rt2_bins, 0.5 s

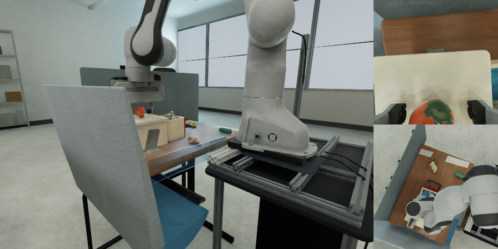R 378 189 120, 0 0 -100, -6 -100 0, 69. Camera -238 576 229, 68 -70 -22, -72 -70 0

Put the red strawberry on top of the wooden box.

0 128 128 199 127 128 128 0
